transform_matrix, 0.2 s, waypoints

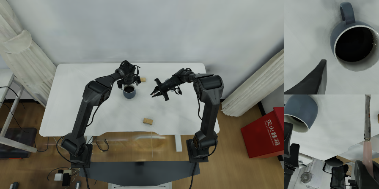R 312 -93 194, -12 69 -72, -88 -41 -24, 11. L 420 58 134, 9 3 -100, 26 -97 -1, 99. Camera -169 1 1101, 47 -3 -88, -4 -100 1
right matrix: 0.459 -0.880 -0.124 0.312 -0.602 -0.410 0.686 -0.093 -0.654 -0.240 -0.717 0.194; gripper: 0.011
left matrix: 0.962 0.261 0.085 0.420 0.259 -0.965 0.033 0.058 0.091 -0.010 -0.996 0.134; gripper: 0.099

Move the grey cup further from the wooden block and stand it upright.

right matrix: 0.408 -0.904 -0.129 0.321 -0.574 -0.364 0.733 -0.095 -0.710 -0.225 -0.668 0.199; gripper: 0.000
left matrix: 0.961 0.252 0.112 0.390 0.253 -0.968 0.011 0.070 0.111 0.018 -0.994 0.163; gripper: 0.100
